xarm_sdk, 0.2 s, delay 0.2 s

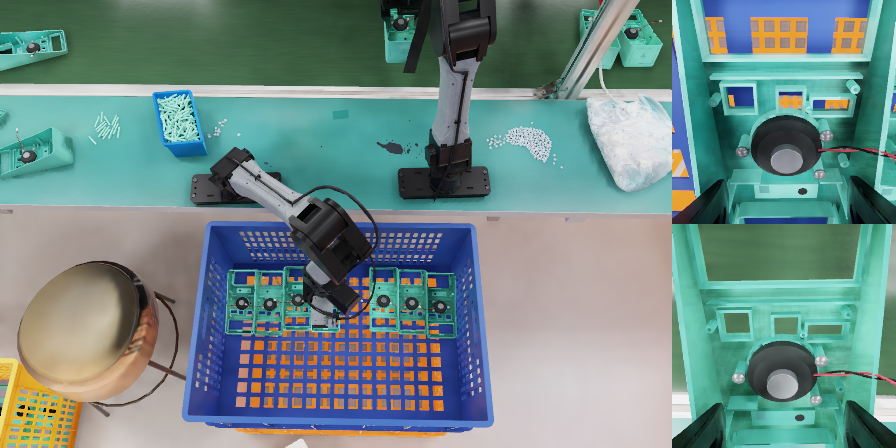R 354 -152 133, 9 0 -100, 0 -100 0, 58. L -162 45 -282, 6 -2 -100, 0 100 -2, 59. Camera -547 -3 1057, 40 1 -92, -2 -100 -2
right.set_servo_cartesian([354.2, -152.2, 133.2, -179.9, -5.1, -0.1])
right.set_gripper_position(505)
left.set_servo_cartesian([-162.2, 44.8, -282.0, -178.8, 3.4, 180.0])
left.set_gripper_position(506)

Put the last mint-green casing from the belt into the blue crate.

right.set_servo_cartesian([354.6, -151.3, 133.2, -180.1, -5.1, 0.0])
right.set_gripper_position(607)
left.set_servo_cartesian([-162.5, 50.5, -284.5, -179.6, 3.2, 180.3])
left.set_gripper_position(602)
